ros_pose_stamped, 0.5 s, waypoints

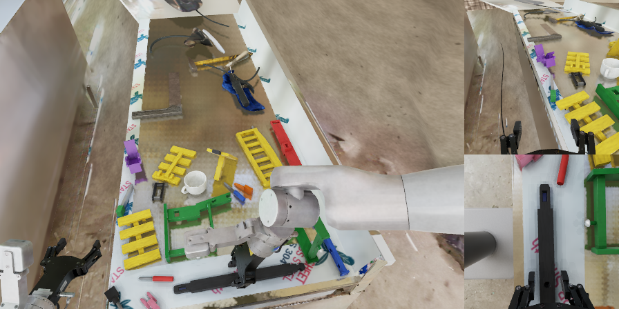R 368 26 46, 1 34 -94, 100 2 2, 35. L 458 359 91, 93 -20 -30, -21 -98 0, 70. Camera 121 71 694, 68 -10 -73, -15 -99 0
right_pose: {position: {x: 0.3681, y: 0.0262, z: 0.0460}, orientation: {x: -0.687, y: -0.706, z: -0.128, w: 0.119}}
right_gripper: {position: 0.0353}
left_pose: {position: {x: 0.4577, y: 0.3585, z: 0.0910}, orientation: {x: 0.802, y: -0.083, z: 0.588, w: 0.061}}
left_gripper: {position: 0.0700}

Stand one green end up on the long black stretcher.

right_pose: {position: {x: 0.3682, y: 0.0335, z: 0.0252}, orientation: {x: -0.687, y: -0.706, z: -0.126, w: 0.119}}
right_gripper: {position: 0.0362}
